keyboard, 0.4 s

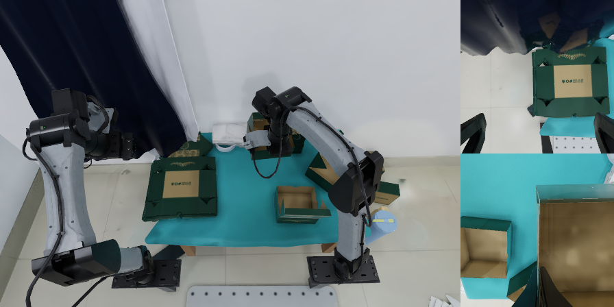R 128 698 458, 0 100 6, -12 -6 99, 2. L -332 585 402, 1 89 45, 100 -2 2, 98. Camera 903, -2 84 55, 100 2 0

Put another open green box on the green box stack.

R> d27 r2 w40 i1 e2 x2
